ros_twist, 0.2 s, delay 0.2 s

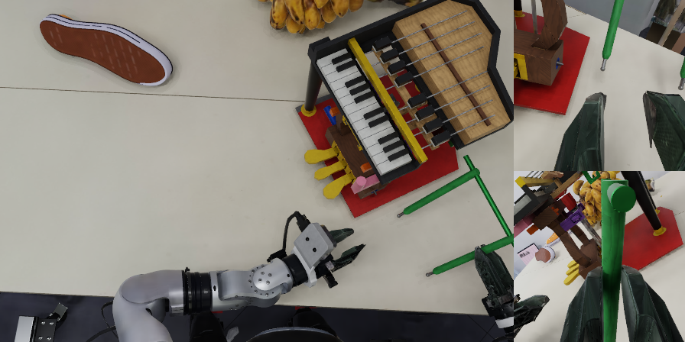R 208 -316 132, 94 33 -3, 26 -78 -56, 12. L 241 -128 83, 43 -88 -18, -85 -46 24, 27. Camera 87 38 933, 31 0 -95, -2 -100 0

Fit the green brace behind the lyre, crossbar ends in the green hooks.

right_twist: {linear: {x: 0.020, y: -0.017, z: 0.008}, angular: {x: -0.09, y: -0.07, z: 0.01}}
right_gripper: {position: 0.000}
left_twist: {linear: {x: 0.000, y: 0.000, z: 0.000}, angular: {x: 0.00, y: 0.00, z: 0.00}}
left_gripper: {position: 0.027}
